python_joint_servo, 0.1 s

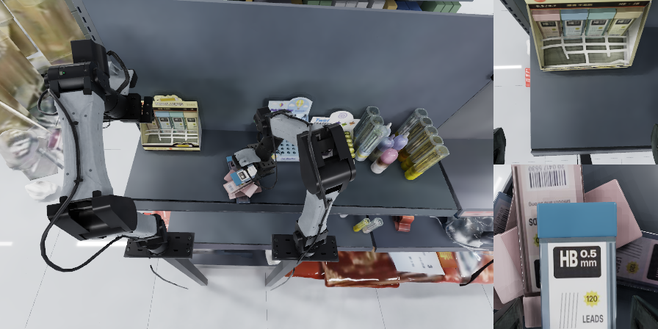R joints 22 102 65 -56 -25 -99, 248 -56 51, -20 37 -91, 87 50 1, 72. L joints 13 77 97 -84 6 11, 275 275 300, 45 -1 -89, 1 -100 2, 98. Camera -181 -26 844, 50 -1 -87, 2 -100 3
right.servo_j([0.381, 1.787, 1.143, -0.985, -0.432, -1.730])
right.gripper.move(0.072)
left.servo_j([0.221, 1.349, 1.699, -1.467, 0.107, 0.185])
left.gripper.move(0.098)

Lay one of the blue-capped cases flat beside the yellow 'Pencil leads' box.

right.gripper.move(0.069)
